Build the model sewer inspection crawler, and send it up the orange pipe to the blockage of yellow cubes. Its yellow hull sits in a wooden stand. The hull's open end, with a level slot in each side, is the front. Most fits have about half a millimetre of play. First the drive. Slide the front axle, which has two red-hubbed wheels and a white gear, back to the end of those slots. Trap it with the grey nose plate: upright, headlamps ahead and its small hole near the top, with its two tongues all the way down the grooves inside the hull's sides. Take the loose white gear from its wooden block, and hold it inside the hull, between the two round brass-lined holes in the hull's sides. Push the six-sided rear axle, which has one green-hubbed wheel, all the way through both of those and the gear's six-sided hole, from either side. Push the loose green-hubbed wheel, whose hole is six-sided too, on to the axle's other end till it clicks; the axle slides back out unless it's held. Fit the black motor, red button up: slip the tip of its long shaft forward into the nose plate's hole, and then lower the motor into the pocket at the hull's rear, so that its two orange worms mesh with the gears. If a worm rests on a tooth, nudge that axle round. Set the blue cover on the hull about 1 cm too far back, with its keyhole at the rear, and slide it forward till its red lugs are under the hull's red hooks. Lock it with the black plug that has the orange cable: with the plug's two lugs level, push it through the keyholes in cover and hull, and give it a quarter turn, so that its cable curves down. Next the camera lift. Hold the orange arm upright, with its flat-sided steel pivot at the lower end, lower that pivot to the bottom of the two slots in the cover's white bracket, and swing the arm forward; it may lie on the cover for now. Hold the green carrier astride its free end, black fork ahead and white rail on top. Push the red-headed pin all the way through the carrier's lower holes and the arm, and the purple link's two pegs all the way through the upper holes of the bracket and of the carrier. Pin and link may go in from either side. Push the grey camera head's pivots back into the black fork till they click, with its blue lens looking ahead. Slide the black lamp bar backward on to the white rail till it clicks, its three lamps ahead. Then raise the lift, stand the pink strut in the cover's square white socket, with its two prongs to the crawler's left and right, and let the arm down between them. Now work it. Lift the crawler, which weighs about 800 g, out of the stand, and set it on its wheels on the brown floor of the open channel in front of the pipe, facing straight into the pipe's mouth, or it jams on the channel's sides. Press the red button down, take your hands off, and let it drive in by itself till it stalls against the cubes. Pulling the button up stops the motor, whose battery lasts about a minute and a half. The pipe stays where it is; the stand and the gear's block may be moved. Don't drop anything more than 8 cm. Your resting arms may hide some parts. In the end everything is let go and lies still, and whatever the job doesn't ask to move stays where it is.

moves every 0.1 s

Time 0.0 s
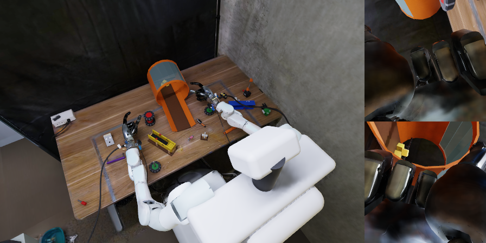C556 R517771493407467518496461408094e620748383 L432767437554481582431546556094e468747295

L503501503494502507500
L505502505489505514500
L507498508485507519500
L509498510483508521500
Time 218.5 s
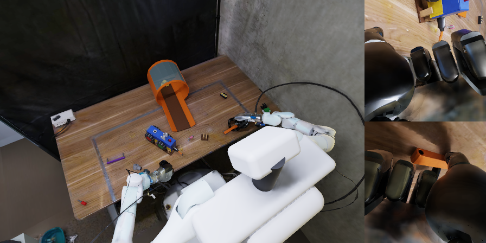C556 R586810439434565461552501414016e667719371 L473794364475568569594502533061e456710245

R497461499501499500490 L503483513508488510500
R487442496506494501490 L510475516511484512500
R479437492510491500490 L512472518513482514500
R469437488514488500490 L515472518513483513500
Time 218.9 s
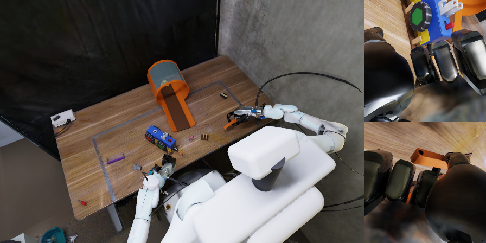C556 R580789438437568463558509419016e672709368 L473784372446548569582513556061e464715239

R463439487516486500490 L518475516512484511500
R458441488518484501490 L516479515510487509500
R455441489520484501490 L516483514508489507500
R451443488521483501490e497499510 L511491508505494504500
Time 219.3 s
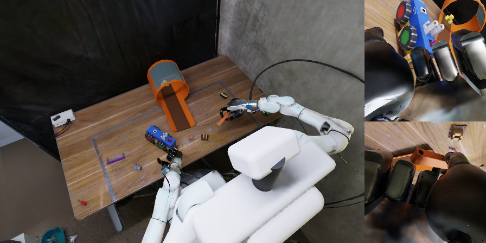C556 R564768434446578468574526438016e674705369 L476776377428531562568515572061e469723240

R448443488522481501490 L510497504e498503504
R445445488524480502490 L503500501e496498502
R443447487525479502490
R442454485525479501490
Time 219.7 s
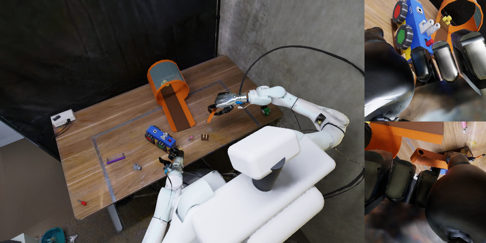C556 R544749430451585482586542470016e670700379 L478776378427530562568514572061e469724241

R441461484525479500490e477476544
R453473485520482500490e478477537
R464479489516486500490
R470484493514489500490
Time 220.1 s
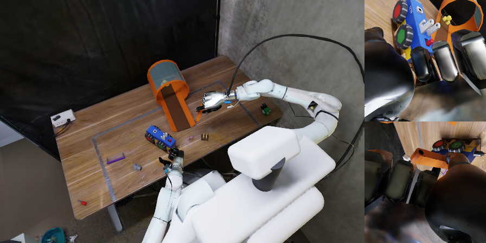C556 R527740425455589494589545500016e662693392 L478776378427530562568514572061e469724241

R471486491514489500490
R458483490519485501490e468542533
R442480488525479501490e447564541
R426480480529474502490e426566548
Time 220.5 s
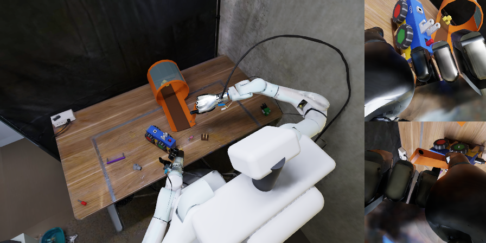C556 R520741424458591503590541517016e656699399 L478776378427530562568514572061e469724241

R415480476532470503490e412553550
R413487475533470503490e408535544
R421494474529473503490
R445501479519480503490
